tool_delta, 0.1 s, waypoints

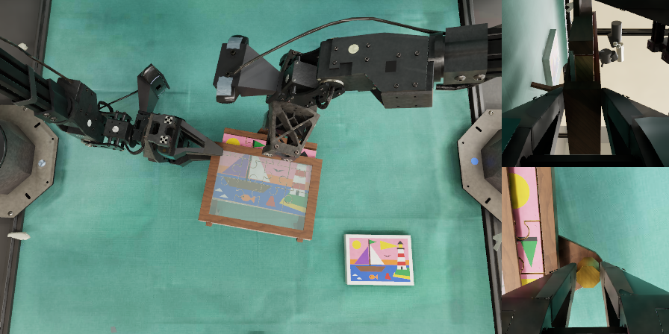R 33 568 187, -29 96 1, 19 4 98, 16. L -58 582 139, 98 1 -18, 1 -100 0, 24. Camera 664, 0 98 19, 100 0 0

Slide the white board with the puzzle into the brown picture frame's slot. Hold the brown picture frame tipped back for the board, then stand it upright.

R500486500501500499484 L500501500500500501476
